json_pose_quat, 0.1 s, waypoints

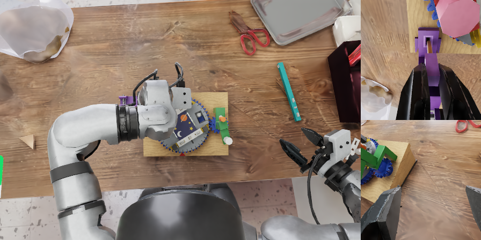R 199 -268 142, 76 46 -45, 39 -89 -25, 65. L 312 79 124, 26 19 -95, -96 1 -26, 12. Camera 106 9 737, 24 -1 -97, -5 -100 0
{"right": {"position": [0.199, -0.268, 0.142], "rotation": [0.212, -0.844, -0.109, -0.480], "gripper": 0.065}, "left": {"position": [0.312, 0.079, 0.124], "rotation": [0.161, -0.703, 0.692, -0.026], "gripper": 0.012}}

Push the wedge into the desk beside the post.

{"right": {"position": [0.199, -0.268, 0.141], "rotation": [0.213, -0.844, -0.109, -0.480], "gripper": 0.067}, "left": {"position": [0.313, 0.078, 0.120], "rotation": [0.160, -0.699, 0.696, -0.027], "gripper": 0.000}}
